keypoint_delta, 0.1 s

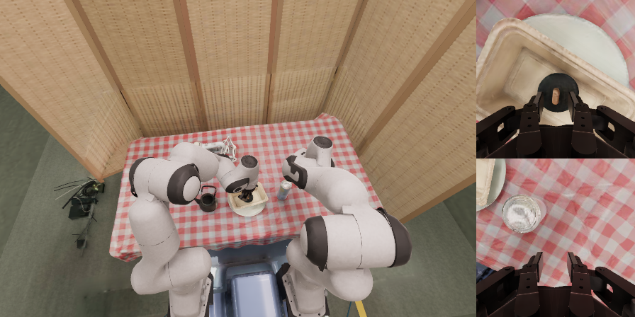R 305 1034 540, 0 100 0, 80 0 60, 32. L 43 1162 539, 1 100 0, 63 0 78, 32. Camera 1212, 0 83 55, 100 1 0

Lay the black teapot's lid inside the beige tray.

R500500500496500498503500503 L498476499497500496502500502
